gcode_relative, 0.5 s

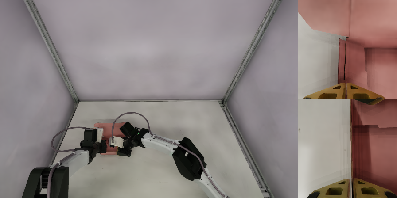R 318 207 35, -3 64 -76, 100 1 -3, 1. L 356 308 54, 61 1 -79, 2 -100 1, 0. Camera -73 42 861, 70 -2 -71, -1 -100 1

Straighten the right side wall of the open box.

T1 G91 G1 X0.8 Y-0.5 Z-2.0 A-0.3 B0.1 C0.0 S0.0
T2 G91 G1 X-0.3 Y6.6 Z0.4
